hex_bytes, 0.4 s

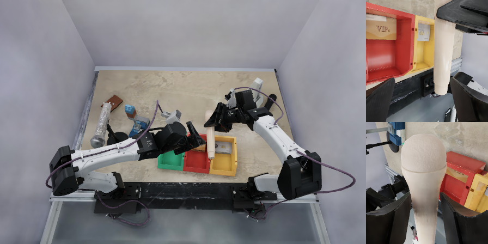R 125 790 417, -69 66 29, 68 73 -5, 44. L 53 771 320, 61 63 48, 71 -71 2, 81. Camera 972, 0 88 48, 100 0 0

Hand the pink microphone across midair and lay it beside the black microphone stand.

8008038037FB80680686B8047FB80580180380E126
